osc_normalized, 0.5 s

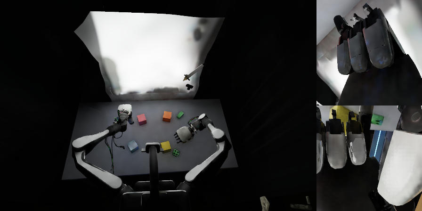R 353 -229 14, -41 -13 -90, 30 -95 0, 41, tips 39 109 70, 43 43 75, 26 76 4, 40 74 -8, 53 73 -26. L 519 160 102, 10 -62 -78, 99 16 0, 73, tips 33 -123 73, 34 -26 77, 20 -73 12, 33 -72 -2, 47 -71 -15. Camera -119 -6 1283, 53 -3 -85, -6 -100 0

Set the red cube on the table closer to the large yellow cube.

[0.006, 0.013, 0.132, 0.007, -0.003, 0.007, -0.17, -0.003, 0.023, 0.003, -0.002, -0.033, 0.008, 0.000, 0.000, 0.000, 0.000, 0.000, 0.000, 0.000, 0.000, 0.000, 0.025, -0.274, -0.080, -0.072, -0.016, 0.145, -0.99, -0.011, -0.044, -0.002, -0.009, 0.039, 0.004, 0.000, 0.000, 0.000, 0.000, 0.000, 0.000, 0.000, 0.000, 0.000]
